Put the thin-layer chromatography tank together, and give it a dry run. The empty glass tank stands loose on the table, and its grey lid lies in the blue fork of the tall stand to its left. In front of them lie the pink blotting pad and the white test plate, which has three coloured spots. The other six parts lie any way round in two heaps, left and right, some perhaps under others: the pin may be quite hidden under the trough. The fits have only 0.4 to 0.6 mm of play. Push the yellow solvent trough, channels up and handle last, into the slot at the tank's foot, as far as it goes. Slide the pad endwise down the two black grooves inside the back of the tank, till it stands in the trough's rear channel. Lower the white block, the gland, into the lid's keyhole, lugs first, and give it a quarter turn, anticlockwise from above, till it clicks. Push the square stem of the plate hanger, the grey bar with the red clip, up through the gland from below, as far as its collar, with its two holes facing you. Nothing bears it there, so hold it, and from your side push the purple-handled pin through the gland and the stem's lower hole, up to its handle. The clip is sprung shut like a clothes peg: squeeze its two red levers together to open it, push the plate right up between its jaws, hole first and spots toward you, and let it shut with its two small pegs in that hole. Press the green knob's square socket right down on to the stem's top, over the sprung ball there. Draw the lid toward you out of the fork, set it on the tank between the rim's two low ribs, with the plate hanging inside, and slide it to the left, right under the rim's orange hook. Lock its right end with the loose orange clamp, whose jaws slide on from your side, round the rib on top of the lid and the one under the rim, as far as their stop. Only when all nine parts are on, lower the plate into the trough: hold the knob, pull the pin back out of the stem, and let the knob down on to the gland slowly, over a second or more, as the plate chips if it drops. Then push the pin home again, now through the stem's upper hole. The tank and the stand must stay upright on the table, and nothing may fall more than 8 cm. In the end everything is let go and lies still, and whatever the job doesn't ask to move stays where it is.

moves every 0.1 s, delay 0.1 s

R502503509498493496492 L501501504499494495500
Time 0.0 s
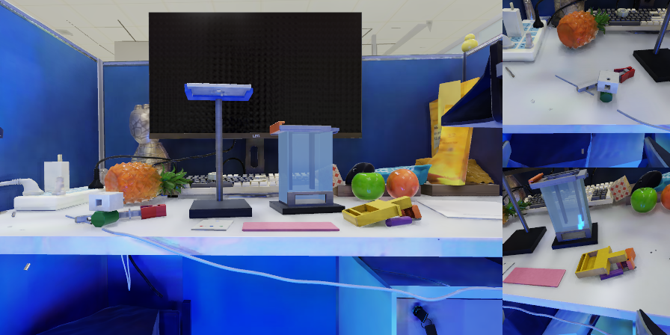C502 R557495322476520595596519521088 L426496324505526596600493496088

R504506517497486492492 L502502509498488490500
R500500521499479491486 L500499512499482486495
R498493522503476491490 L498495512501480485495
R499494523503477490487 L498493512501480484494
R501497522502478489491 L498495512501481484500
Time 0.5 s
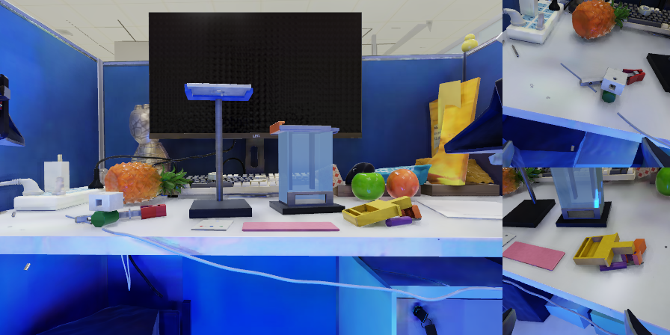C502 R559501330458533585591513540070 L429499327492532594597479515083

R502500522501478488486 L499496512501481484495
R503504520500478489490 L500497512500481484500
R502507518498479490487 L500497512500481484495
R502508517497479490491 L499500510500481485500
R502508516497479490486 L499502509499481486500
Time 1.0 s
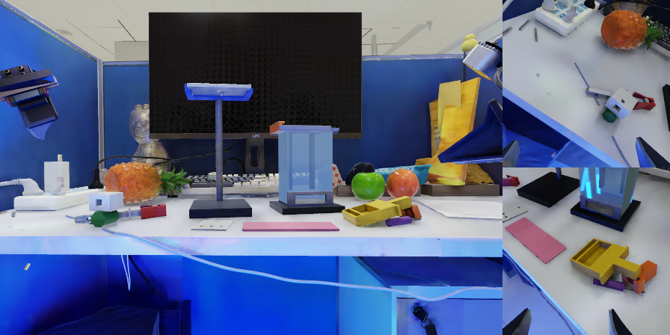C502 R561502342440543567575501566049 L430499333475538589581459541076

R502509515496479490490 L499502509498482486500
R502508514496479491490 L499502509498482486494
R502508514496479491494 L499504508498482486494
R502508514495479491500 L499504507498481487494
R502509514495479491500 L499503507497481487500
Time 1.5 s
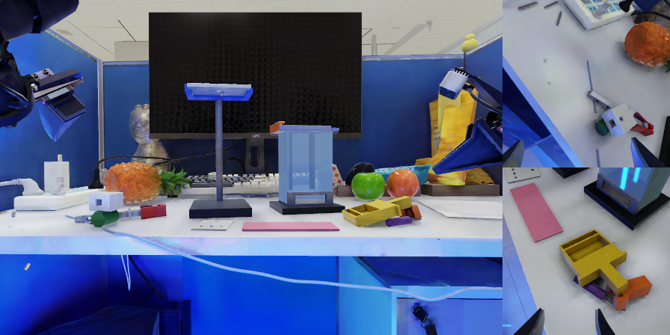C502 R564506353431557544550495586033 L432500339462549579556444561069

R503508512494479491500 L498503507497481487500
R503508512494480491500 L498504507497482487500
R503507512494480491500 L499505506497483487494
R504507512494480491500 L500505506497483487494
R504507511493480491500 L500504506496483487494
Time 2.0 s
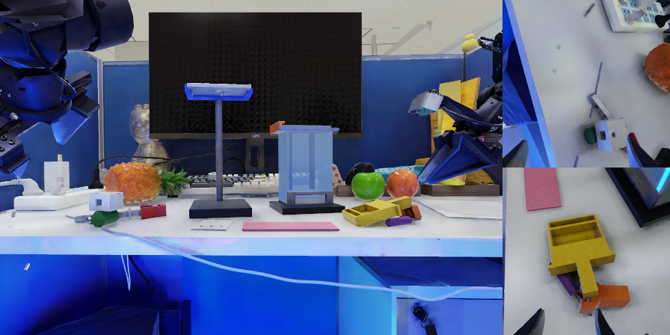C502 R567510365433572515516494598033 L433501344454562564521437575062

R504506510493480491500 L500504506496482487500
R501503502494488495500 L500505506496482487500
R499499494496495499500 L501505505496483487500
R499497493497499501500 L501504505496483487500
R500497495 L501504505496483487500
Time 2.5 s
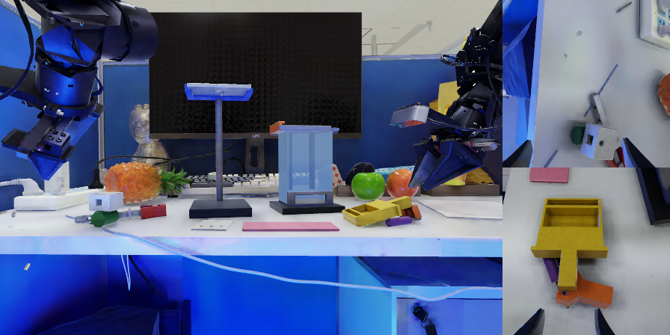C502 R568513369438578500499498600033 L435503349454573550489439579059

R500497496 L500505505496483487495
R500498496 L501504505496483487500
R500498497 L501504505496483487500
R500499498 L502504505495484487500
L502504505495484487500
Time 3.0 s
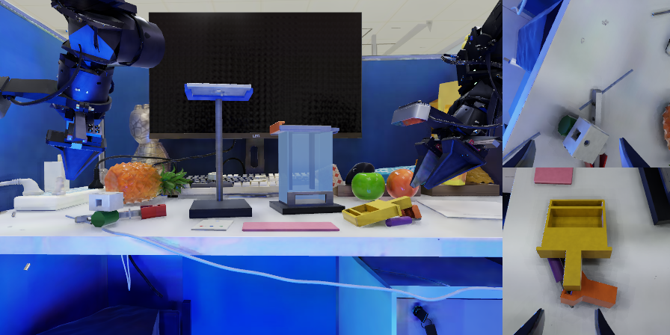C502 R568512368437578499499500600033 L437504354461585536456448573055

L502504505495484487500
L502504504495483487500
L502503504495483487500
L503503504495483487500
L503503504495483486500
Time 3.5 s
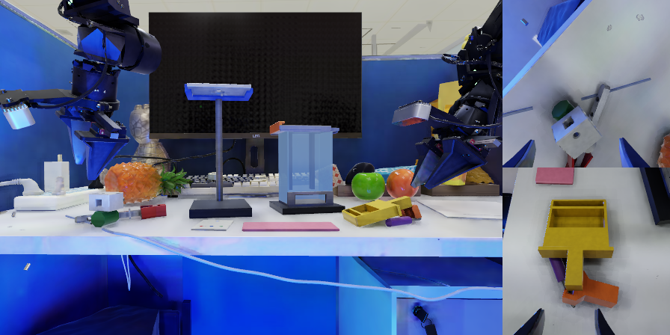C502 R568512368437578499499500600033 L439506360474594522426466558055

L503504504495484486500
L503503504495484486500
L503503504495485488500
L503502503496486489500
L503502501496489491500
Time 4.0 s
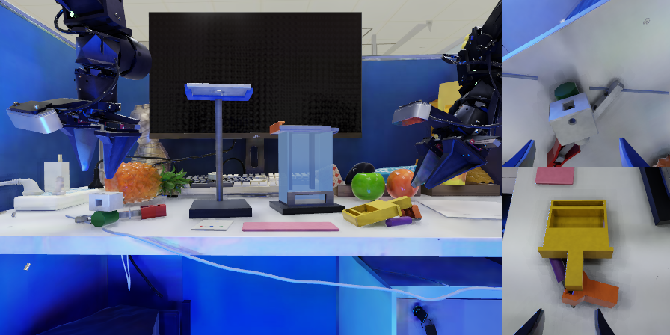C502 R568512368437578499499500600033 L440507364490598514409485539055

L503501501496490491500
L503502501496489491500
L502502502496489491500
L501501500497493494500
L500500497497497497500
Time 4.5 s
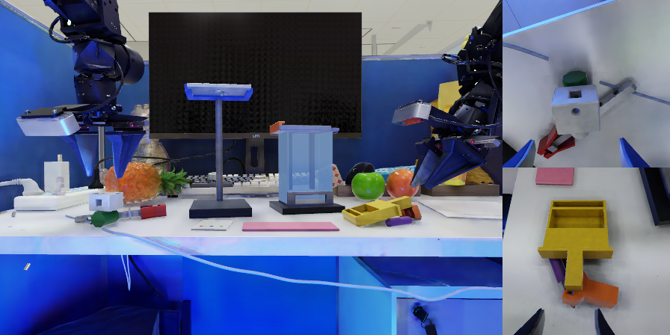C502 R568512368437578499499500600033 L441508367501599511403498525055

L500499496
L500499495
L500500495
L500500495
L500500497
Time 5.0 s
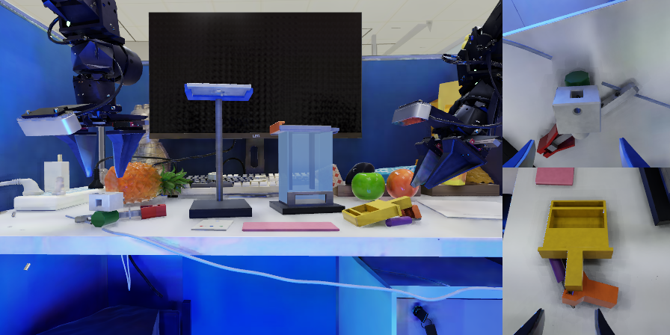C502 R568512368437578499499500600033 L441508367502599510403499524055

L500499498
hold
hold
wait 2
R488509500 L499514497499499500500
R479516500501500501500 L498526495498499500500
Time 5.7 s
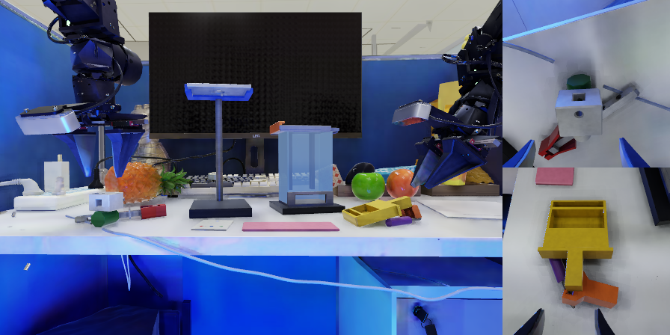C502 R568513368437578499499500600033 L441509366502600509403499524055

R480514502 L498523496
R483508504503501500500 L499519500
R486507504 L500518500500500500500
R490505503 L500514500
R493502502 L500509500
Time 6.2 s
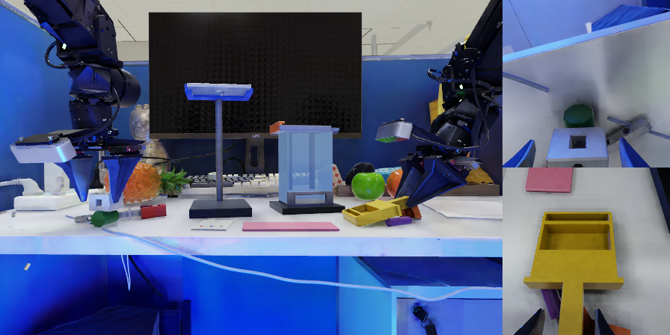C502 R559520367436577499498500600033 L440519364501600506403500523055

R496499502 L500505500
R498498502 L499503500
R499498501 L499503500
R499498501501500500474 L500502501500500500473
R499497501501500500474 L500502501500500500473
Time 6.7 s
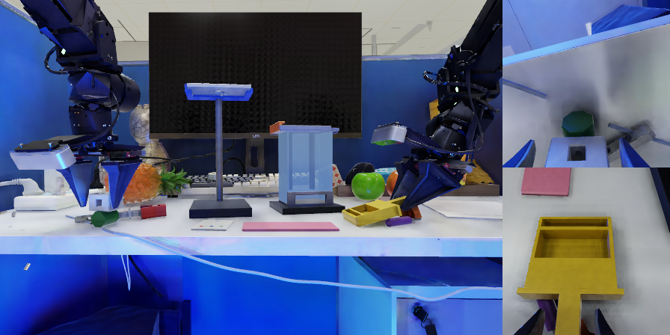C502 R559520368436577499499500600026 L440520364501600507403500523048

R498497501501500500487 L500502500500500500485
R499498501501500500494 L500501500500500500490
R500499501501500500494 L500501500500500500490
R500499500500500500494 L500501500500500500490
hold
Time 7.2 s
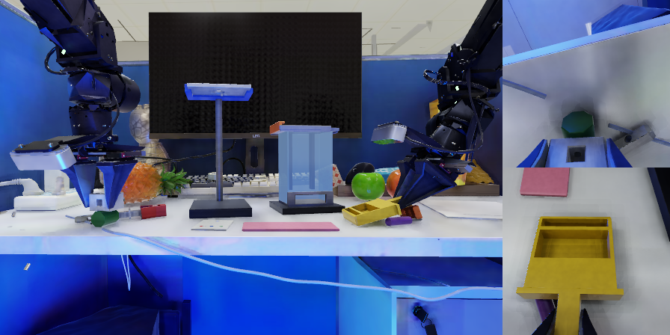C502 R559520368437577500499499600014 L440520364501600507403500523038

hold
R500495500 L500496500
R500491500 L500492500
R500485500 L500486500
R500482499 L500481499
R499488499 L500485498
R500496499 L500490498
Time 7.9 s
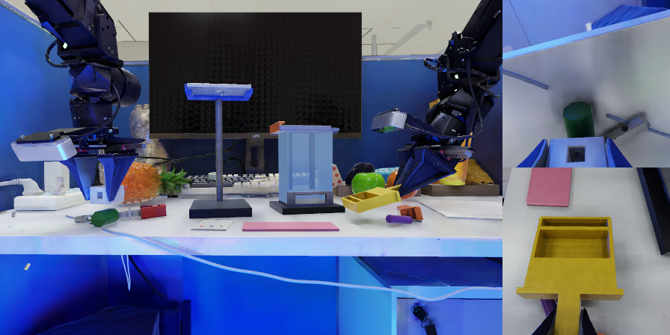C502 R559515368437577501499499600014 L440517364501600506403500523038

L500493499
L500494500
L500494500
L500494500
L500495500
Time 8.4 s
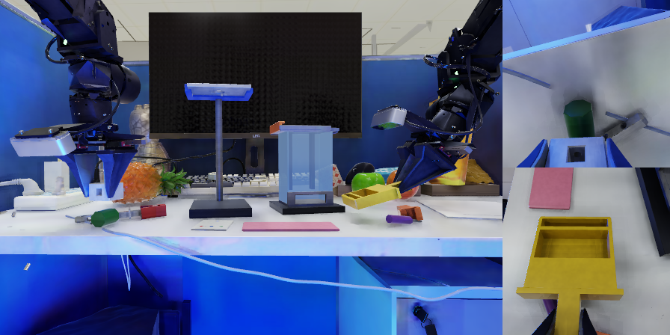C502 R559514368437577500499499600014 L440515364501600506403500523038

L500497500
hold
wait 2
R494499500501508501490
R489498500502515503490
R486493503504520504490 L500500500501522501490
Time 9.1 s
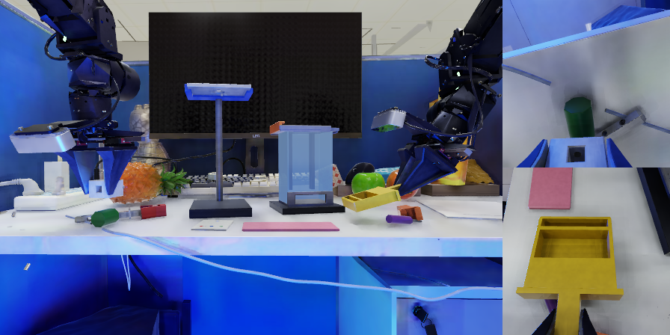C502 R558515366437577503504500600014 L440514364501600506403500523038

R486491507505522505490 L500500500501544503490
R487493507505522504490 L500500500502558504490
R487494508505522504490 L499501500502562504490
R488495508505522504490 L499502500502564505490
R489496508505523504490 L499502500502564505490
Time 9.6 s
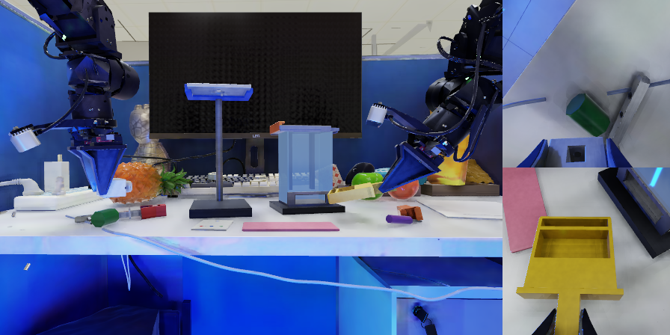C502 R550513365437573526536497593014 L441514363503600507441496580038

R490497509505523503490 L500502500502564505490
R490497510506523503490 L500502500502564505490
R491498510506523503490 L499502500502564505490
R491498509506523503490 L499502500502563505490
R492498510506522503490 L499502500502559505490
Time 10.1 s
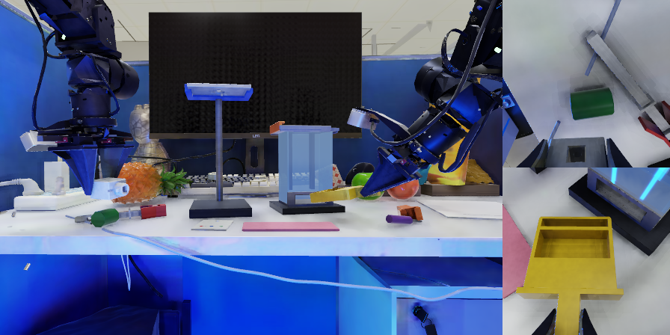C502 R543515364447569550567497574014 L442514362504600507543492590038

R494497510506520503490 L499503500501552504490
R497496510506517502490 L499503501501543504490
R498496509506515502490 L500503501501536503490
R498496508506513502490 L499503500501533503490
R497496508506513502490 L499503500501532503490
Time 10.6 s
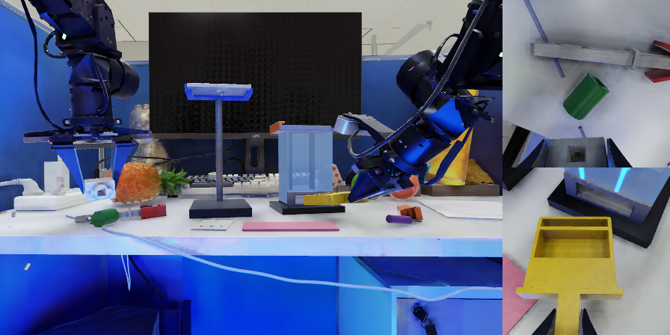C502 R540517364457566562581498558014 L441514362505600506587493550038

R497496508506513502490 L499503501501532503490
R499495508505510501490 L499504501500522503490
R503494508504506500490 L499504501500511502490
R504494507504503500490 L499504500500504501490
R503494506504503500490 L499503500
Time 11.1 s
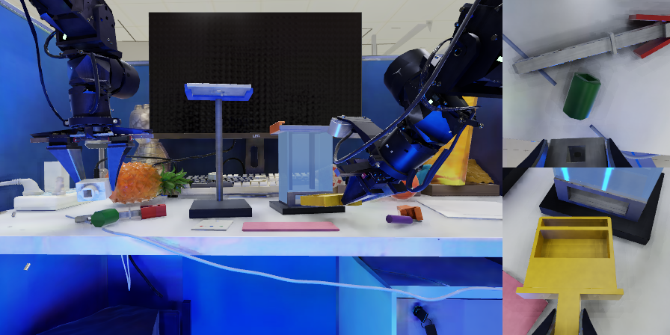C502 R538518365464564567587498549014 L441514362504600505598495520038

R502494506504502500490 L499503501
R503495506504502499490 L499502501
R502496505503502500490 L499502501
R502498503 L499502501
L499502501
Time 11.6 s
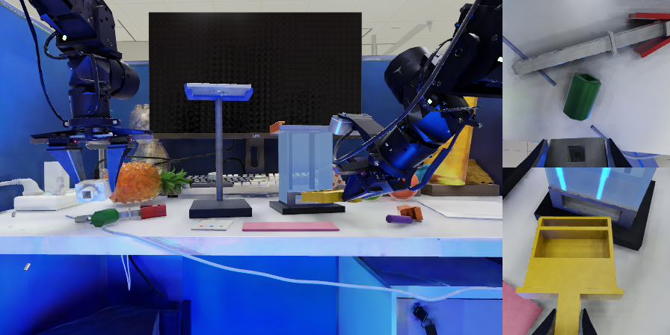C502 R538517366465562570588497547014 L441514362504600506598495518038

hold
hold
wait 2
R495504499501507501490 L500500500501522502490
R490508499502515502490 L500500500501545503490
R488510500502520504490 L500500500502558504490
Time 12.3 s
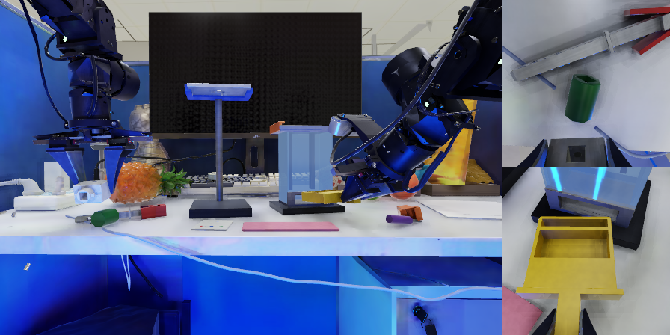C502 R536519365470561573592497540014 L440515362503600505600497494038

R490508502503522505490 L501500499502562504490
R494505509503518504490 L508487504506544498490
R496502515503512502490 L516473508508525490490
R499498513502507501490 L515475508507510489490
R500496508502504501490 L516472507507507488490
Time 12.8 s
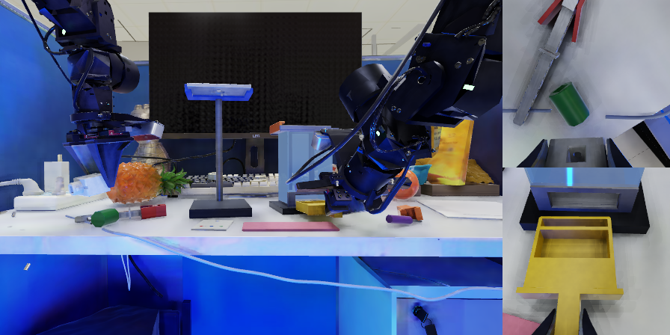C502 R532523368484559579598500519014 L443509364512599510579497439038

R501495506 L517470507507508487490
R501495505 L515471506507507488490
R501495505 L515469504507507488490
R501495505 L516466504507507487490
R501495505 L516468504506506487490
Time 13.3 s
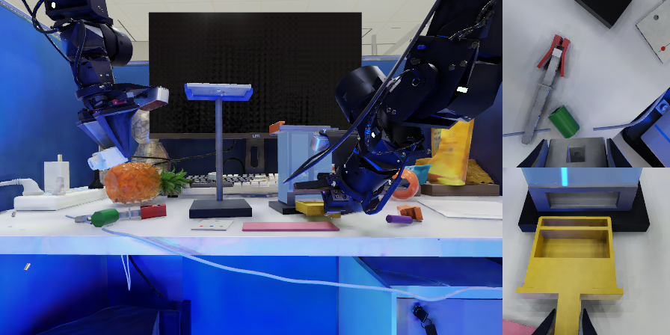C502 R532523368485559579598501519014 L448499367527595517573492432038

R501496504 L516466503506507487490
R501496503 L517464502507508487490
R501496503 L516466502507507487490
R502496503 L516464502507507487490
R502496503 L516461502507508486490
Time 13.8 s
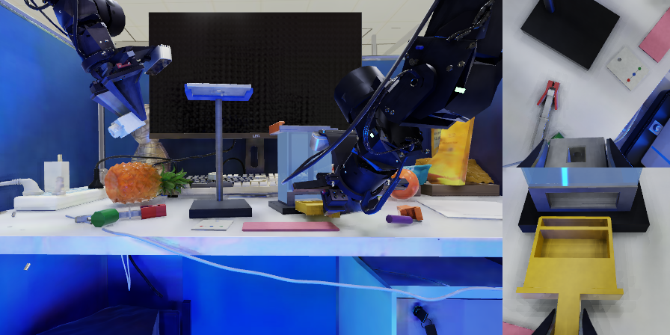C502 R531523368485559579598500518014 L455484370546586524563488424038

R501496503 L516464502506508487490
R501497502 L517465501506508486490
R501497502 L518465502506508485490
R501498501 L516469502506507487490
R498506495497498500490 L517468503506508486490
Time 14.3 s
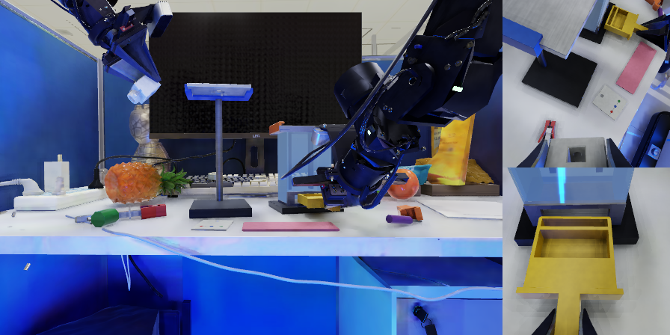C502 R532520371487555583599500515014 L460470373561574528554486417038

R496512490495496499490 L519465504507509485490
R497510492495497499490 L516471502506508487490
R498507495497498500490 L518471504506509486490
R499503497 L521469508508510484490
L523470510509511482490
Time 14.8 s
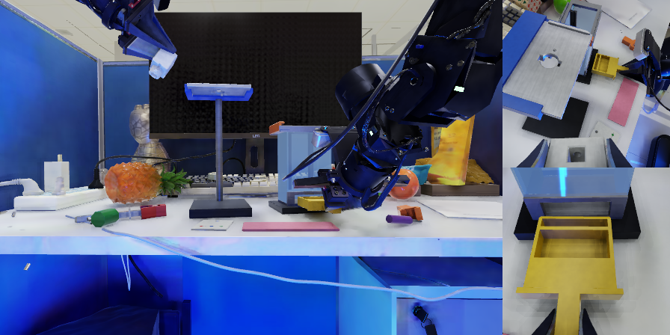C502 R532521369486558581599500517014 L467457376576559527542487410038

L524472512510511481490
L523479513509510483490
L521483513508509484490
L520486512508509486490
L519488511508509486490
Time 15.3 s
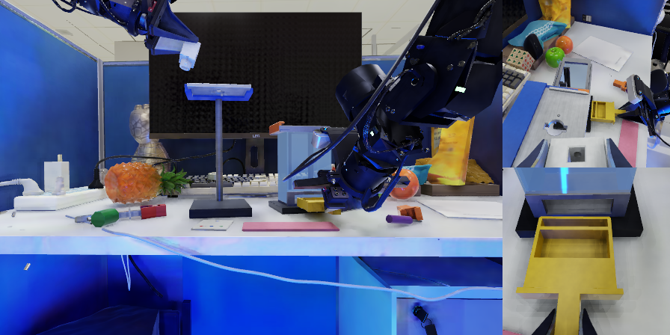C502 R532522369486558580598501517014 L476450384590537523528492404038

L517492511507508488490
L516493510506508488490
L515495510505507489490
L513496508505507490490
L510495505505506492490
